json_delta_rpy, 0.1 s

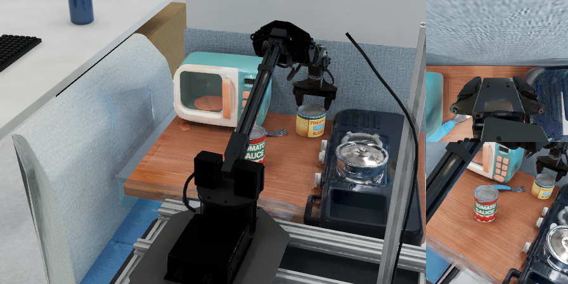R 537 -42 63, 43 3 -90, 5 -100 -1, 52. Camera -763 -232 673, 83 28 -49, 32 -95 0

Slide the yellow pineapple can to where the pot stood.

{"arm": {"position": {"x": -4.4, "y": -0.6, "z": -1.4}, "rotation": {"roll": -0.5, "pitch": 2.1, "yaw": 0.1}}}
